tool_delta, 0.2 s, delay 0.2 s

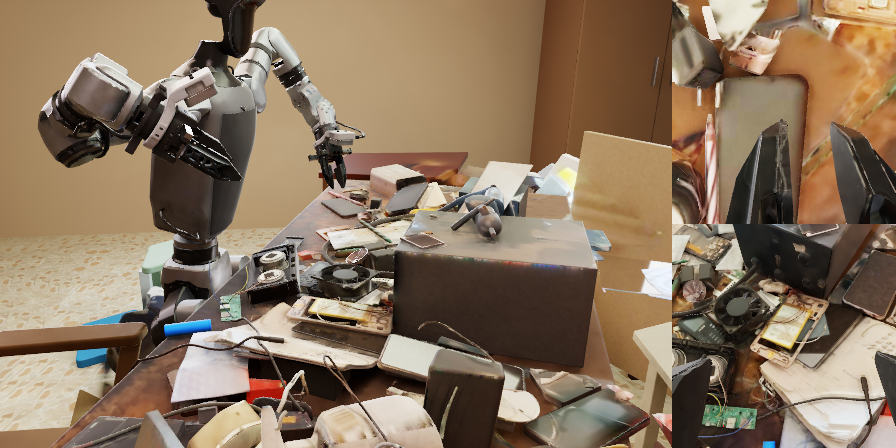R -138 188 774, 78 57 25, 27 5 -96, 80. L 1 373 1357, 23 83 -51, -87 -6 -49, 21. Camera 443, 0 33 95, 100 0 0

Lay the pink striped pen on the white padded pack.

R500500500 L446467471506498505501
